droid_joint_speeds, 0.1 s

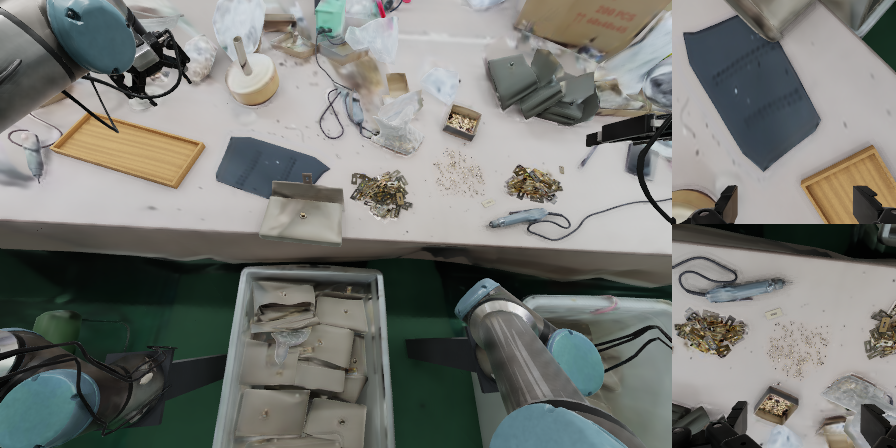R joints 44 -127 111 -96 -70 -42, 371 -545 426, 48 -1 -88, 1 100 -1, 88. L joints 63 -80 81 -104 -86 -64, 619 327 349, 22 -4 -97, -59 79 -16, 87. Camera 72 2 762, 42 -7 -91, -7 -100 4

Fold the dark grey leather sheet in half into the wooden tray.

[0.00, 0.00, 0.00, 0.00, 0.00, 0.00, 0.00, -0.14, 0.66, -0.42, -0.01, -0.07, -0.67, 0.00]
